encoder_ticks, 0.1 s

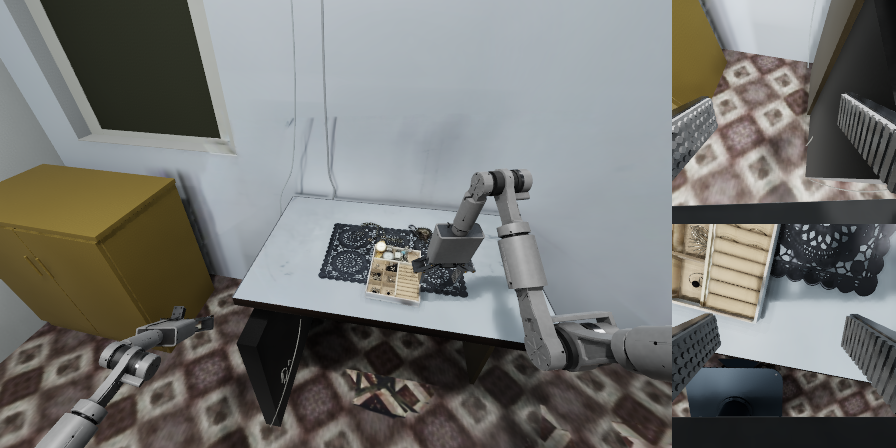R joints -53 96 107 -96 4 119 6, 587 -263 106, 18 1 -98, 1 -100 0, 81. L joints 75 105 -94 -80 9 43 -18, 596 424 -67, 74 -3 -68, -1 -100 3, 81. Torso joints 51. Base. Camera 55 1 683, 81 0 -59, 0 -100 -1
1447,3145,3262,959,2094,3399,2114,81,2906,3241,977,1143,2145,2535,1842,81,51,0,0,2048

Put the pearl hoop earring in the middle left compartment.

1447,3145,3262,959,2094,3399,2113,81,2906,3241,977,1143,2145,2535,1842,81,51,10,-2,2052
